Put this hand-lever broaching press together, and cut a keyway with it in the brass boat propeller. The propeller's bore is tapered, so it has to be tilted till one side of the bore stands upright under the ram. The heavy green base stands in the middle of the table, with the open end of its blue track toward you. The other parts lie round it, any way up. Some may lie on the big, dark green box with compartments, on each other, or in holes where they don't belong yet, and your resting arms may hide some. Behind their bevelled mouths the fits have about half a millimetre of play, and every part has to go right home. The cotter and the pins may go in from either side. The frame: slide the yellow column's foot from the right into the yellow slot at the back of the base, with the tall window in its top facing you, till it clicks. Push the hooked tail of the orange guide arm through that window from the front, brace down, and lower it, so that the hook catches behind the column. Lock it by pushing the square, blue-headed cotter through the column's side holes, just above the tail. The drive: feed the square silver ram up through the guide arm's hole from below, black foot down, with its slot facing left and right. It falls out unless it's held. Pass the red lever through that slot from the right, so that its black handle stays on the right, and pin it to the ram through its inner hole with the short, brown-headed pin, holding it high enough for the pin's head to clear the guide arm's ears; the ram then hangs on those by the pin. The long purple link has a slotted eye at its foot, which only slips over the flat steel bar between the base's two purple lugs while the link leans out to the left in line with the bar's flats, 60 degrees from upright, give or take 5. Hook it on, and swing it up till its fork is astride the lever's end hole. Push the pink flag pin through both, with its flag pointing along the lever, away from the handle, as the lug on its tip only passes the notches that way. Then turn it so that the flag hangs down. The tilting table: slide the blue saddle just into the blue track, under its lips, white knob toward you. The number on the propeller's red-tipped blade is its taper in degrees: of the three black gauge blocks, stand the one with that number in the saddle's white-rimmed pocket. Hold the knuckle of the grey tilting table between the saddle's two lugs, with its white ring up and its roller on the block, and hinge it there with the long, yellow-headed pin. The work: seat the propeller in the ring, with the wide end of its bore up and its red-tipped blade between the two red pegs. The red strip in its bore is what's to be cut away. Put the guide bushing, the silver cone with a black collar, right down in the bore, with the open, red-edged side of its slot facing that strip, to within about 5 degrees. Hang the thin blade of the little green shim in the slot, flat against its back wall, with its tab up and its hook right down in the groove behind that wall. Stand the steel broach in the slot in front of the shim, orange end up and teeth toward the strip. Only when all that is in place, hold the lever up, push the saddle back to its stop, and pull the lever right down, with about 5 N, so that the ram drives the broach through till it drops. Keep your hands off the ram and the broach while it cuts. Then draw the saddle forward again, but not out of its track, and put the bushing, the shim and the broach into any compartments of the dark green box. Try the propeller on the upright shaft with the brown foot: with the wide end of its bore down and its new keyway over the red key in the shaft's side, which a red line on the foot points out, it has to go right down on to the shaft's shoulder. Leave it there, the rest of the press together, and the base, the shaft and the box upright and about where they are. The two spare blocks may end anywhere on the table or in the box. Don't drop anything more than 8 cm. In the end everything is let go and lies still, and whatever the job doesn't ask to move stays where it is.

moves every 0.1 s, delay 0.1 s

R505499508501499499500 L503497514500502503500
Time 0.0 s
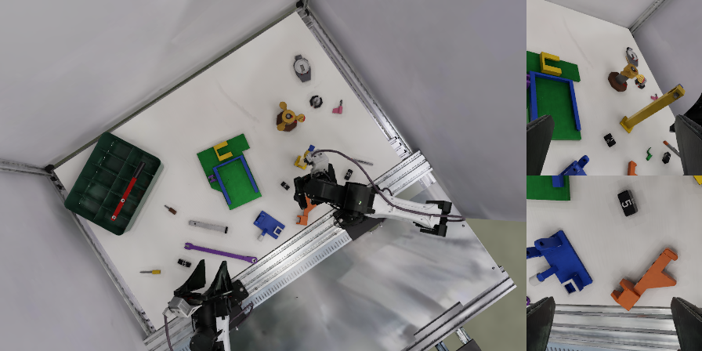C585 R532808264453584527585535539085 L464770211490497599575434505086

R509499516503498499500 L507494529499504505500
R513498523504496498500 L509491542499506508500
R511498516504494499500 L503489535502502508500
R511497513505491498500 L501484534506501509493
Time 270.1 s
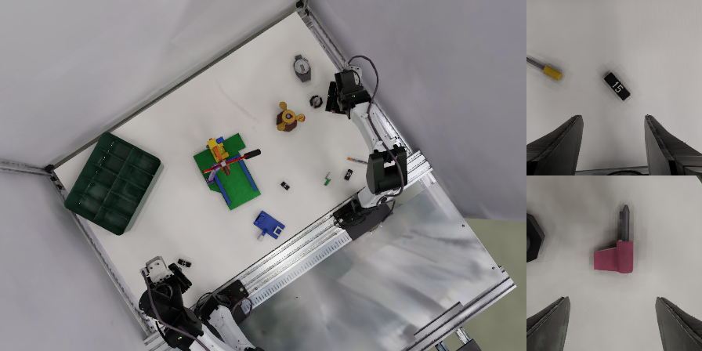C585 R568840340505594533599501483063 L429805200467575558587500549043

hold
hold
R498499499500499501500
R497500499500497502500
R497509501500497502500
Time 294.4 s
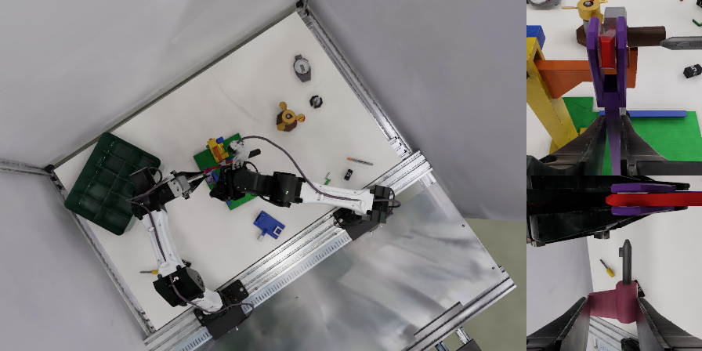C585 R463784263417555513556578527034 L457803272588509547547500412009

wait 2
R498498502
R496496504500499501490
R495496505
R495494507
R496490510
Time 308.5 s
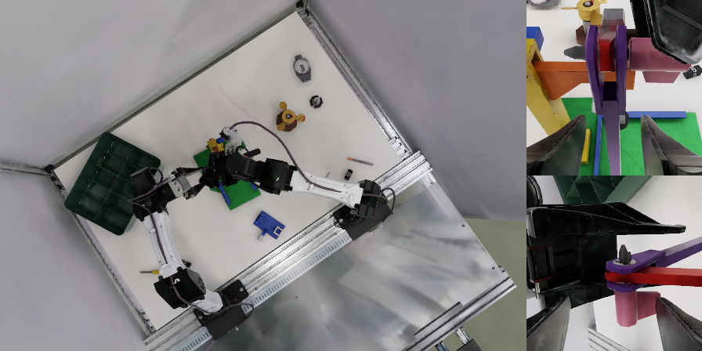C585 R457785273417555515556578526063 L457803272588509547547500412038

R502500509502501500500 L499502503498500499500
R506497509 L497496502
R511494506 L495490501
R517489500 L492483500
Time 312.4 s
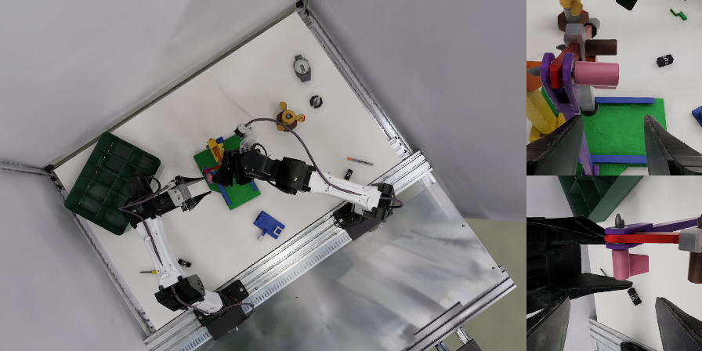C585 R468777274417554515556578526063 L458795261587522544546494412042

L508530462486500518500
L507530462486500517500
L508530462487500519505
L509530463487500520505
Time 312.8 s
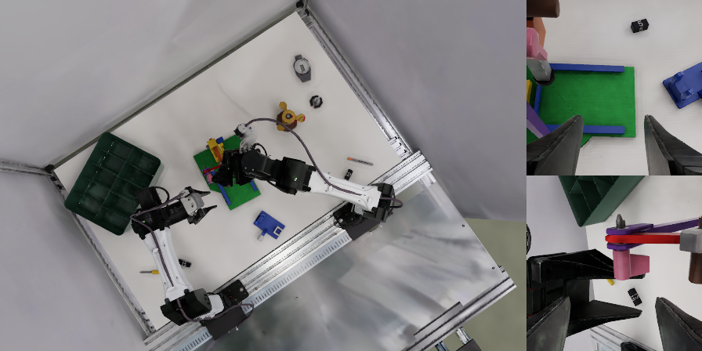C585 R468777274417554515556578526063 L461800251584537540547489412043

L509532465487499518500
L512532465487499519500
L513532466488498519500
L513531469488498518500
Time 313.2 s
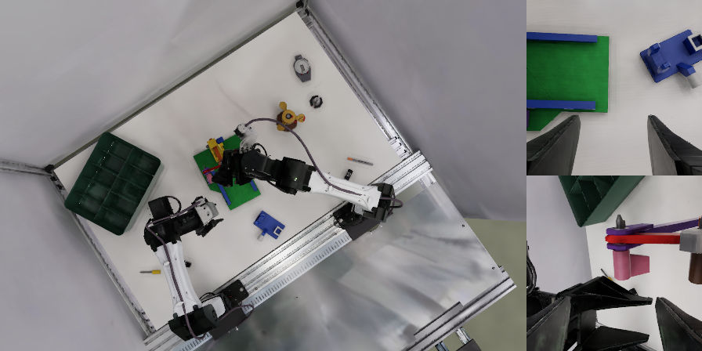C585 R468777274417554516556578526063 L466806240578552535548486413047

L515531470489497519500
L516531473489495520500
L517532473489495519500
L517532474492491519500
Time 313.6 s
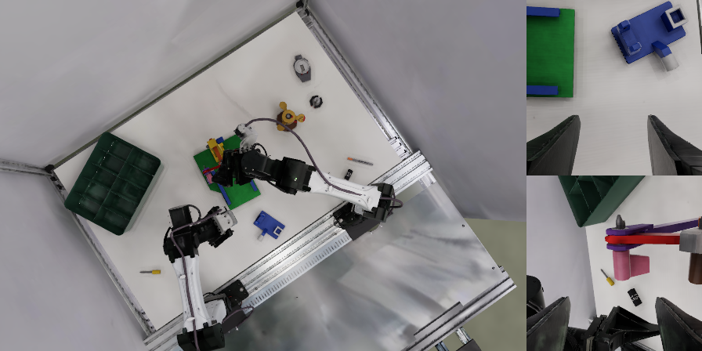C585 R468777274417554516556578526063 L474813230570565528549484414047

L515532476495487519500
L513533477497485518500
L513531480502481516500
L512532484505477514500
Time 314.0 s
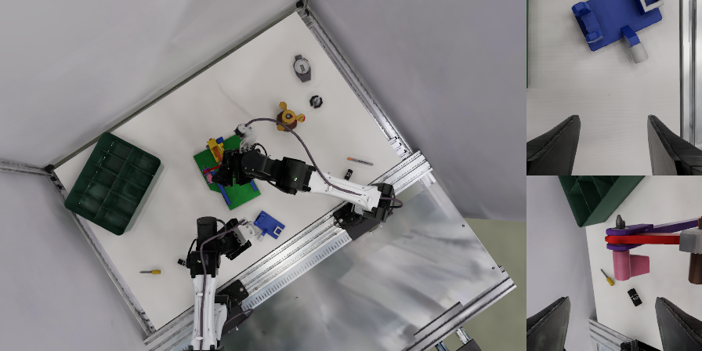C585 R468777274417554516556578526063 L483820220560576526554486417047

L507528491506478511500
L506525495509476507500
L506524500511473503500
L509527499513472499500
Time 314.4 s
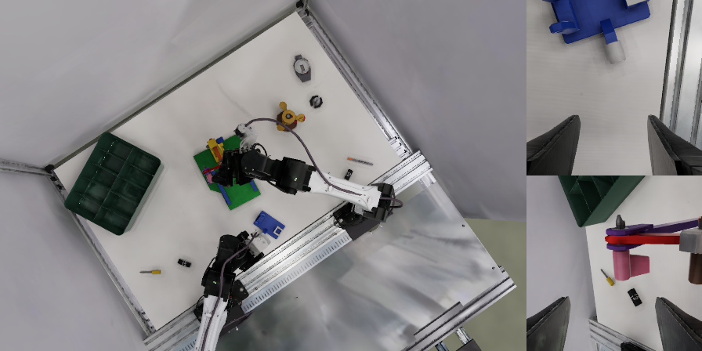C585 R468777274417554516556578526063 L490827212550579536565493425047

L510524501513473496500
L504514511512476496500
L500512521510480497500
L498511524508485499500
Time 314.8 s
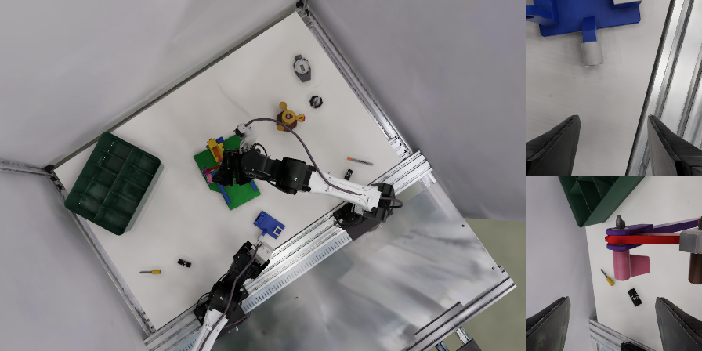C585 R468777274417554516556578526063 L495835207546574549576495436047

L499514523507489500500
L499514519506492501500
L499512517506494502500
L499511515506495502500
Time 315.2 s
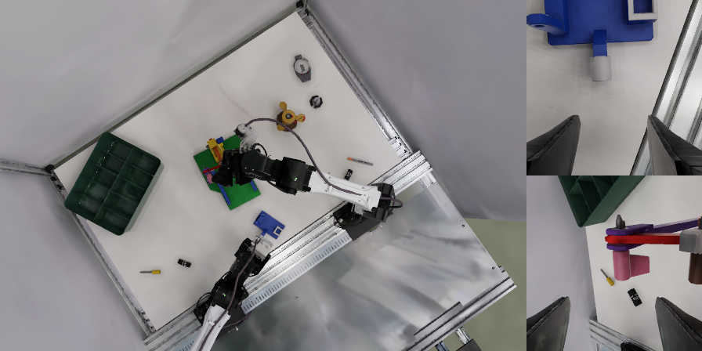C585 R468777274417554516556578526063 L496838211544573553581494441047

L499510515507495502500
L498511514506495502500
L497510513505495503500
L496507512505495503500
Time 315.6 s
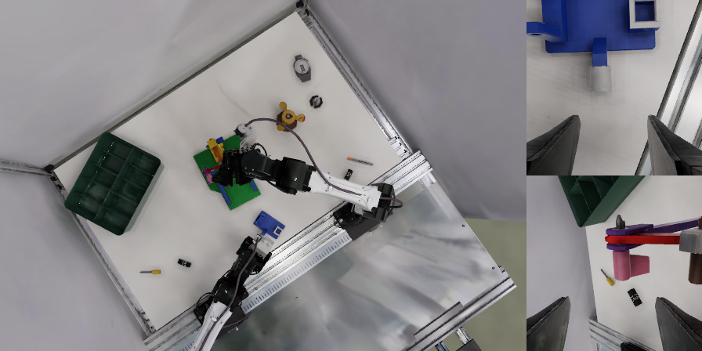C585 R468777274417554516556578526063 L497840212544572554581494442047

L495505510505496503500
L495504509505496503500
L494505508505496503500
L494505508505496503500
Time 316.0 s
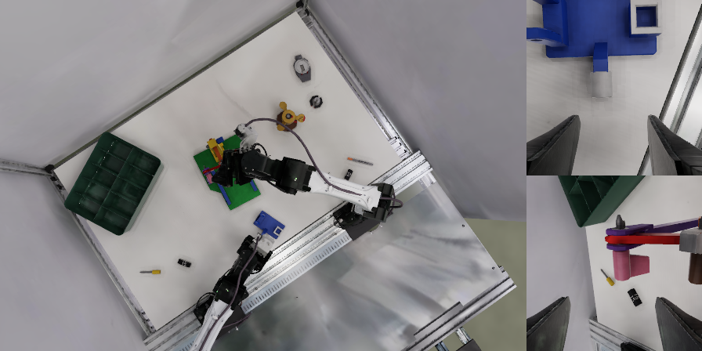C585 R468777274417554516556578526063 L498841213544571555582495442047

L494505506504496503500
L496502505503497502500
L497500504502498501500
L499500502
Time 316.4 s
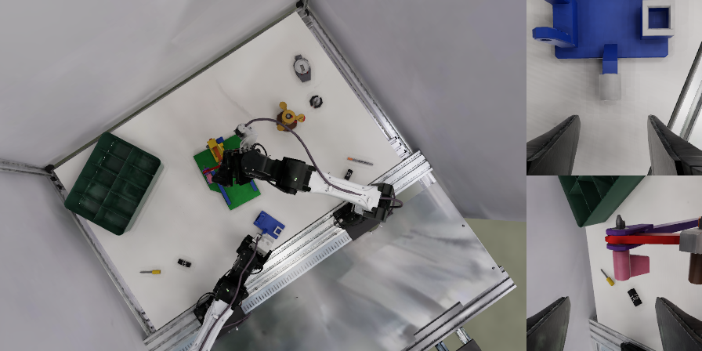C585 R468777274417554516556578526063 L497842215541570559583498444047

hold
hold
hold
hold
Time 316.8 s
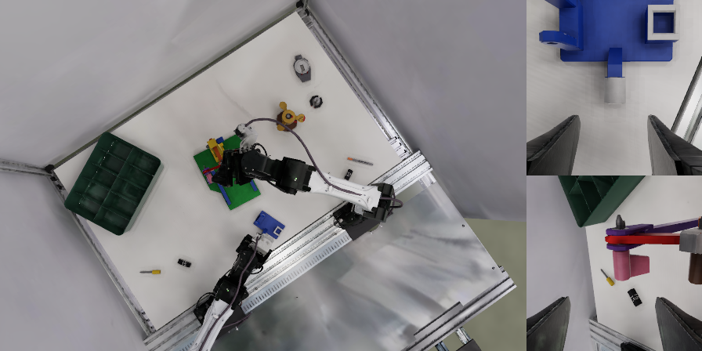C585 R468777274417554516556578526063 L496842215540570560584499445047

hold
L502509503499501501500
L504516507
L504517508
L506513511
L507506512505501499500
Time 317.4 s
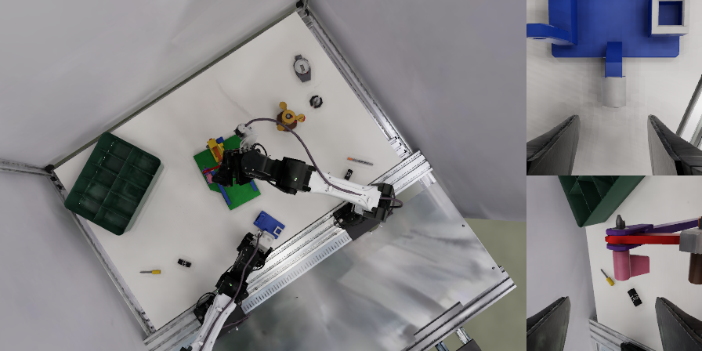C585 R468777274417554516556578526063 L496848215538574556584499445047

L508503514506501498500
L507502511504501498500
L506501510504501499500
L506501510503501499500
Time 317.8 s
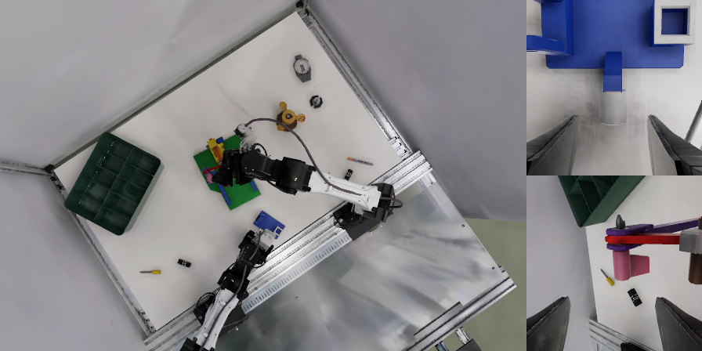C585 R468777274417554516556578526063 L498851217539572557584499445047

L505502509503501499500
L505504508
L505503507
L504501506
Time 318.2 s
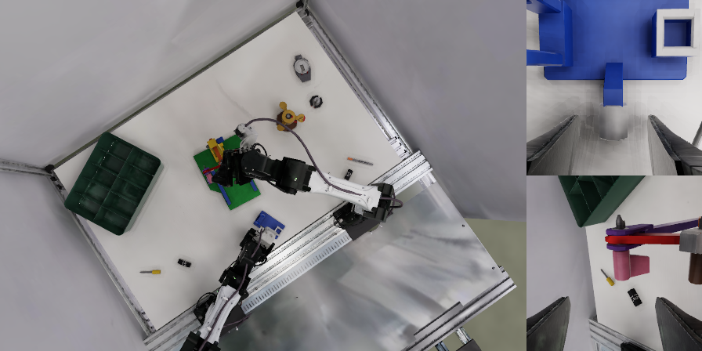C585 R468777274417554516556578526063 L499853219539572557583499445047

L503498505
L502497504
L502497503
L502498502
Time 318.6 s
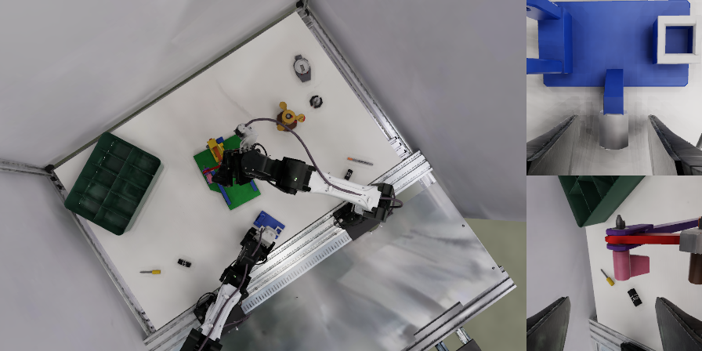C585 R468777274417554516556578526063 L499853220539571558583499445047

L501498502
L501499501
hold
hold
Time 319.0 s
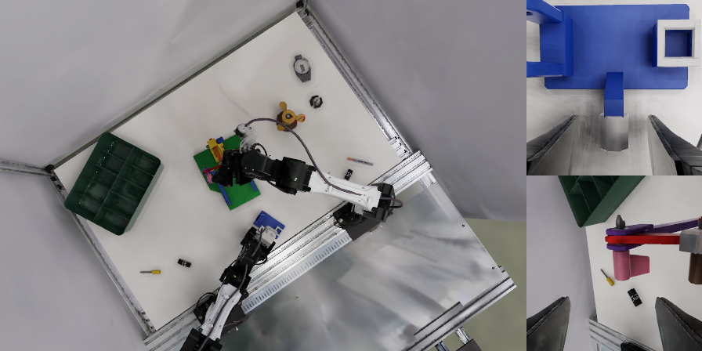C585 R468777274417554516556578526063 L500853220540571559583499445047

L500500500500500500460
L500500500500500500460
L500500500500500500464
L500500500500500500483
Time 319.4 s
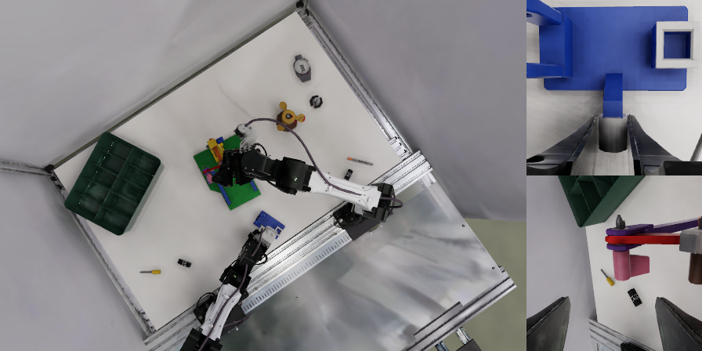C585 R468777274417554516556578526063 L500853220540570559583499445018

L500500500500500500483
L500500500500500500483
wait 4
R507502499502495504500 L502493503502500500490
R513506499504490507500 L504486507503500499490
R520510498506486511500 L503475506503500499490
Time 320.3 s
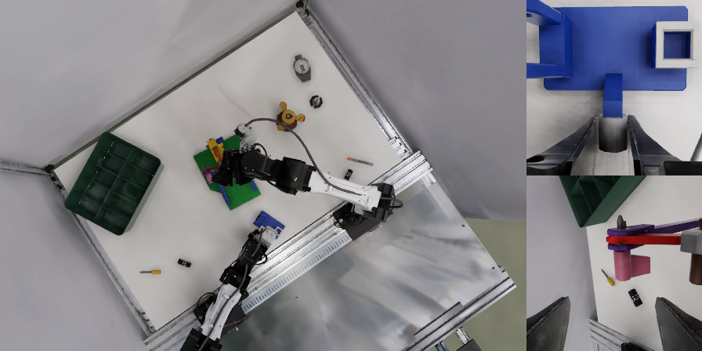C585 R468778274417553515555579527063 L500853220540570559583499445018

R524510496508483513500 L502465505
R523507493511481516500 L501460507501496498490
R522506489512480517500 L501458512500492497490
R523510487514479517500 L499469514497485498490
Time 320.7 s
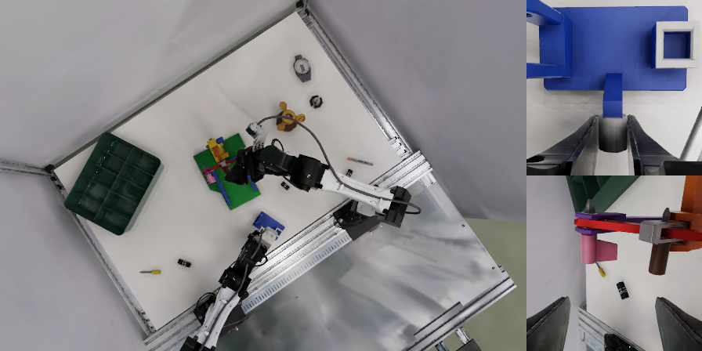C585 R476783275411545509545582536063 L499847220539571559584499445018

R524513488515480517500 L495480513493479499490
R524517491516480517500 L493484513492475500490
R523520493516481517500 L492484514492472499490
R521524498517481517500 L492478516495471499490
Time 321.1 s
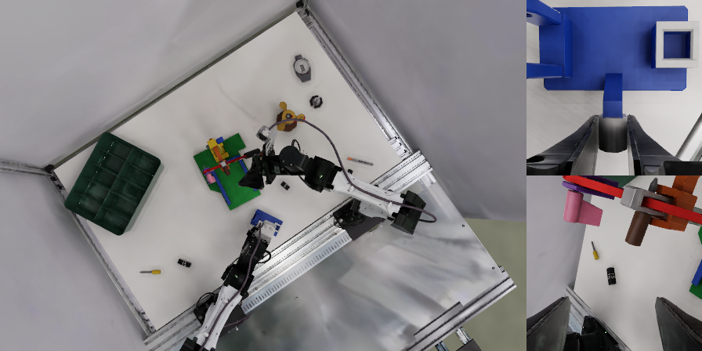C585 R484788274406533500528582549063 L499844223529575559591497459018

R519527500518481516500 L492475518498470498490
R518530504519481516500 L491474518500470498490
R517532506519481516500 L491475517500469499490
R512524503516484513500 L491479513501476499490
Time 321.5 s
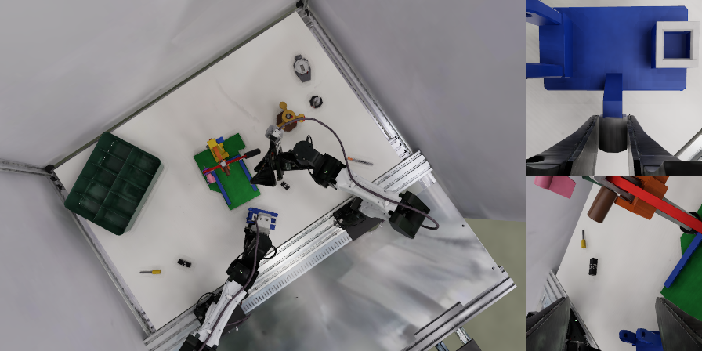C585 R490797277403522492512578562063 L497840227514578560598496482018

R515528501516485511500 L491478513502476500490
R520529499516485511500 L490476514503475500490
R519526496514487510500 L492478513503478500490
R524531497514487509500 L492477515505477500490
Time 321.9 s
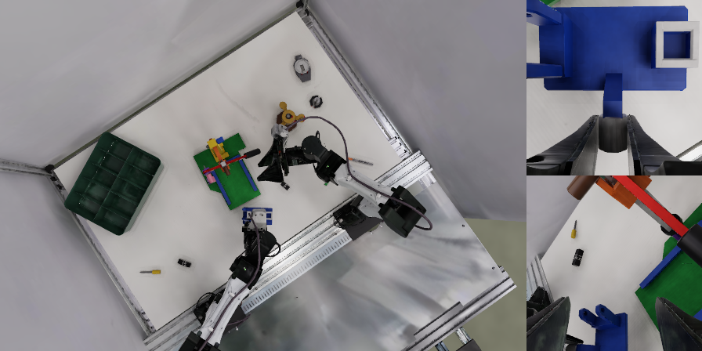C585 R495804280402513485498569572063 L496837230502580561600497501018

R527531494516487510500 L490479515506475501490
R524526492514488508500 L490481513506479501490
R528527490514488508500 L493488518508478501490
R527523488515488508500 L495494520509478500490
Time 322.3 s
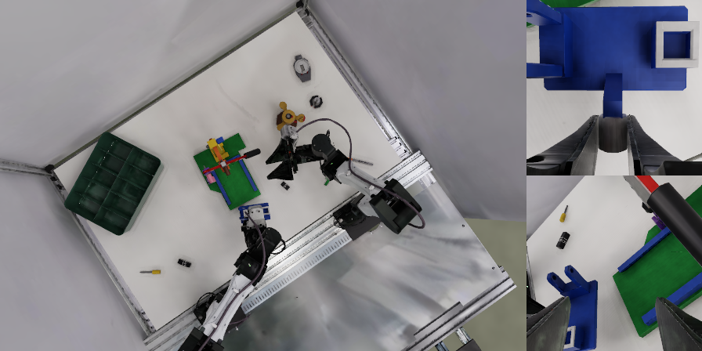C585 R501811282402508480489561579063 L495835233491579561598497518018

R528524486514488508500 L496497520509479501490
R520520487509491505500 L496500518510481501490
R512512488506493503500 L496498517511483501490
R506507488504494501500 L496497517511485501490
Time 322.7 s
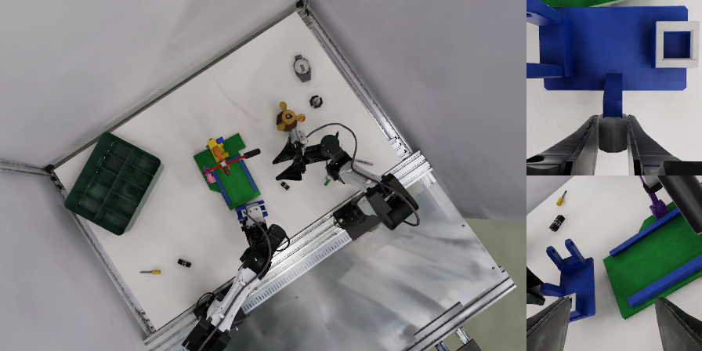C585 R507815281403504475480551584063 L494839234481578560595500531018

R506508490502495500500 L495500514510487502490
R506509490500496499500 L493500511508488502490
R505509491499496499500 L493500510508490503490
R505509492499497498500 L491500508507490503490
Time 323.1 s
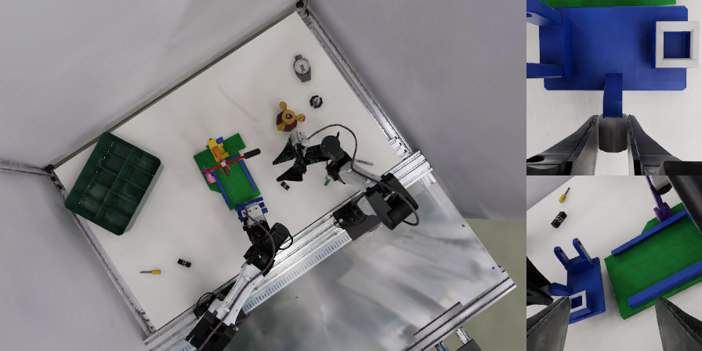C585 R508815280404503472477547585063 L495842237476576561592498539018

R503507495 L491502507506491504490
R502505497 L490502506506491504490
R501505498 L491500506506492504490
R501504499497500498500 L491497505506493503490
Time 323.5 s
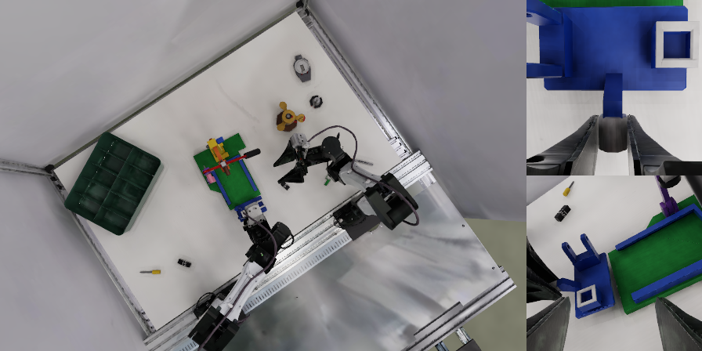C585 R509816278405503470475547585063 L494844237472575561590499543018

R500503500 L492495505506494503490
L492493506505495503490
L492493505505495503490
L492493505505496503490
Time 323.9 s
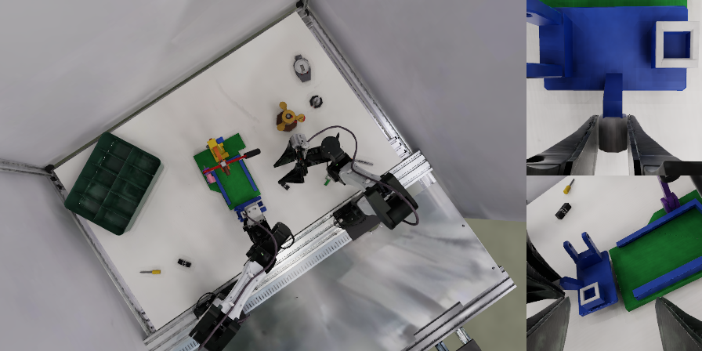C585 R509817278405504470475548584063 L494845237472574561590498544018

L492493505505496503490
L493493505504496503490
L494494504503497503490
L496495502502498502490
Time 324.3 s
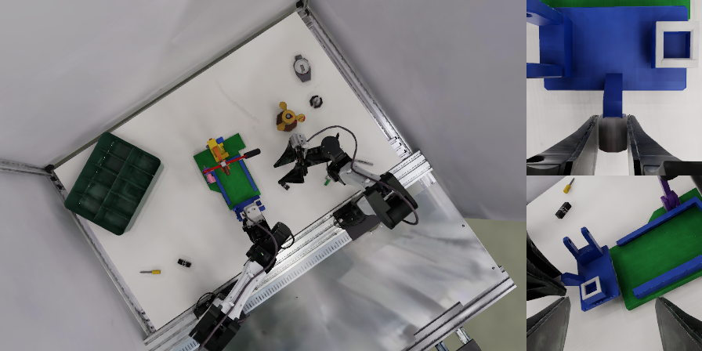C585 R509817278405504470476548584063 L493844238469572562589499546018

L498497501
L500498501
L500498500
hold
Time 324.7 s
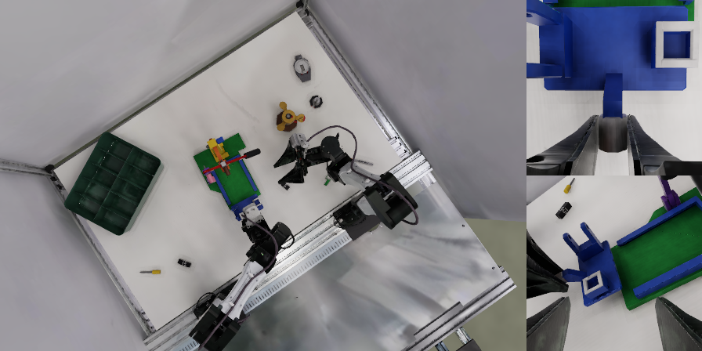C585 R509817278405504470476549584063 L492844239467570563588499548018

hold
hold
hold
L501498500
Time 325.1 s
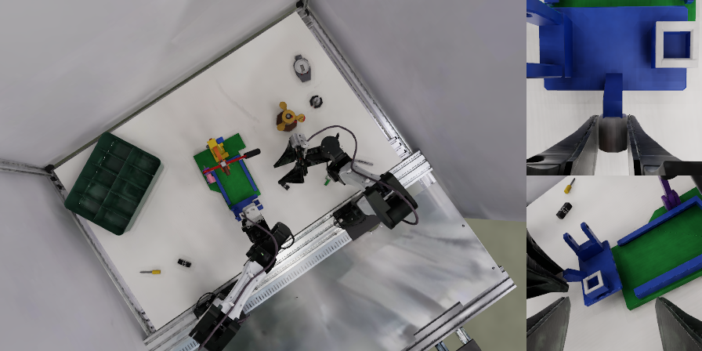C585 R509817278405504470476549584063 L492844239466570562588500548018

L502498501
L502498501
L502499501
hold
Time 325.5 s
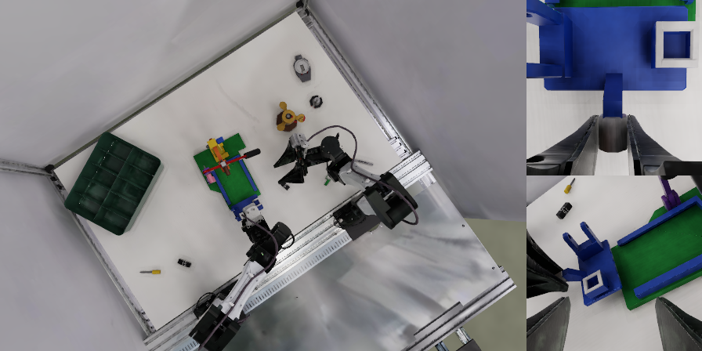C585 R509817278405504470476549584063 L492844239466571562588500548018

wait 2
L501503500
L501506501
L501508501
L502511501
L502514501
L501516500
L500518499500500500490
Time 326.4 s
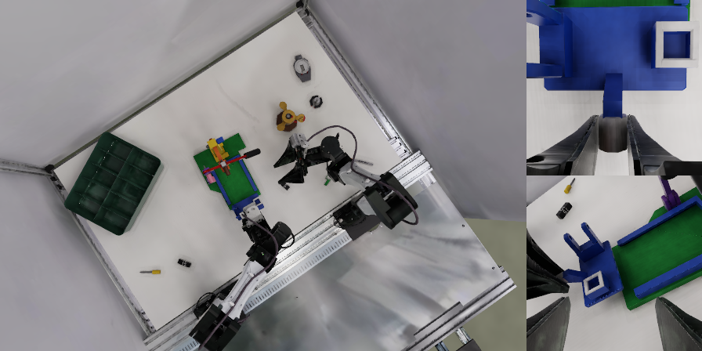C585 R509817278405504470476549584063 L492844240467570563588499548018

L499520497
L498521496
L498518497
L499514497
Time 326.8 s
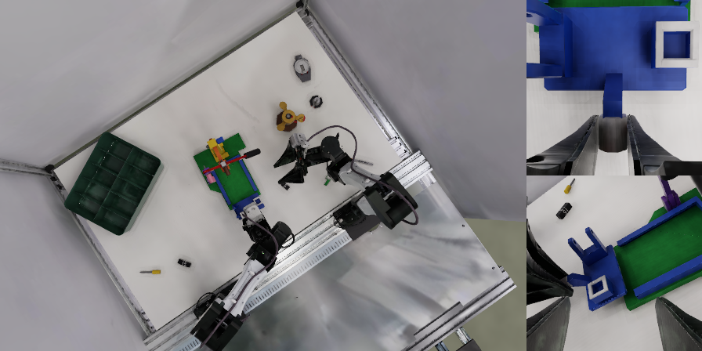C585 R509817278405504470476549584063 L492846240467570563588498548018

L499512497
L498511497
L498511496
L498512496
